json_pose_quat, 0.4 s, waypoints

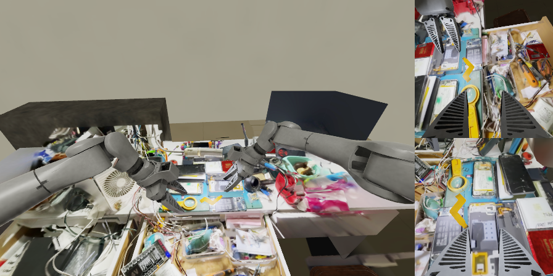R 605 -59 46, 4 50 -87, 100 -3 2, 63. L 460 128 110, 13 -48 -87, -99 0 -15, 70. Base. Camera 50 25 666, 84 1 -54, 0 -100 -1
{"right": {"position": [0.605, -0.059, 0.046], "rotation": [0.173, -0.692, -0.673, -0.194], "gripper": 0.063}, "left": {"position": [0.460, 0.128, 0.110], "rotation": [0.125, 0.669, -0.697, 0.227], "gripper": 0.070}, "base": [0.000, 0.000, 0.000]}

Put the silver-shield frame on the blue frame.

{"right": {"position": [0.605, -0.057, 0.049], "rotation": [0.174, -0.691, -0.673, -0.196], "gripper": 0.056}, "left": {"position": [0.460, 0.128, 0.109]}, "base": [0.000, 0.000, 0.001]}
